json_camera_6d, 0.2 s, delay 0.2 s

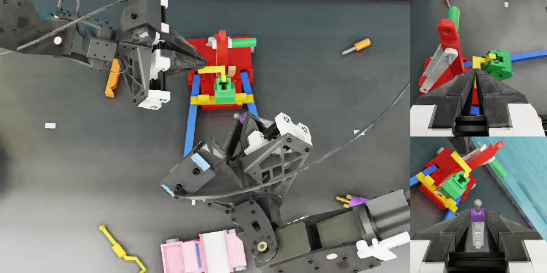R 53 -19 623, -8 -72 69, 61 -58 -54, 13. L -7 -109 690, 88 9 47, 5 96 -28, 0. Camera 780, -1 -27 -96
{"right": {"position": [0.053, -0.019, 0.623], "rotation": [-0.784, -0.378, -0.492, 0.615, -0.580, -0.535], "gripper": 0.013}, "left": {"position": [-0.007, -0.109, 0.690], "rotation": [0.480, -0.265, -0.836, 0.047, 0.960, -0.277], "gripper": 0.000}}

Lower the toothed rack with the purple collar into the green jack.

{"right": {"position": [0.041, -0.038, 0.611], "rotation": [-0.555, -0.396, -0.732, 0.828, -0.345, -0.441], "gripper": 0.000}, "left": {"position": [-0.007, -0.109, 0.689], "rotation": [0.480, -0.264, -0.837, 0.047, 0.960, -0.276], "gripper": 0.000}}
